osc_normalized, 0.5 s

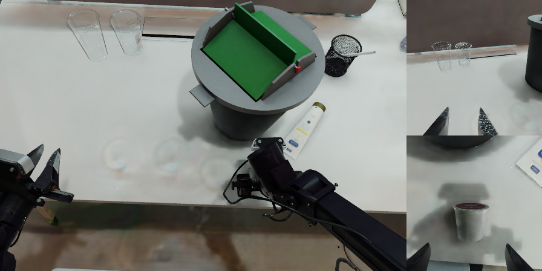R 295 -142 76, 42 4 -90, 8 -100 0, 72. L 274 303 243, 97 -19 -17, -20 -98 -1, 32. Camera 56 10 793, 44 0 -90, 4 -100 2

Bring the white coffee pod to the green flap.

[0.050, 0.003, -0.179, 0.000, 0.000, 0.000, -0.67, 0.000, 0.000, 0.000, 0.000, 0.000, 0.000, 0.27]
